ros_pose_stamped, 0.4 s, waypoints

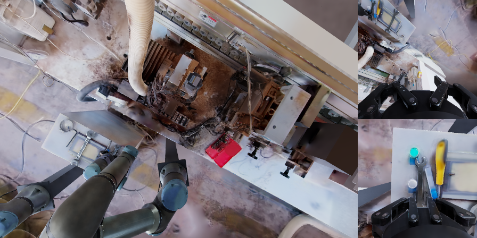R 134 -12 206, 0 0 -100, 56 83 0, 26. L 373 445 784, 46 3 -89, -1 100 3, 88. Camera 397 -401 1280, -9 -6 -99, -14 -99 7
right_pose: {position: {x: 0.1343, y: -0.0123, z: 0.2060}, orientation: {x: 0.295, y: 0.955, z: -0.001, w: 0.001}}
right_gripper: {position: 0.0260}
left_pose: {position: {x: 0.3727, y: 0.4455, z: 0.7842}, orientation: {x: 0.000, y: 0.971, z: 0.013, w: 0.239}}
left_gripper: {position: 0.0876}

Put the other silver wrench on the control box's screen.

right_pose: {position: {x: 0.1341, y: -0.0125, z: 0.2044}, orientation: {x: 0.296, y: 0.955, z: -0.001, w: 0.001}}
right_gripper: {position: 0.0000}
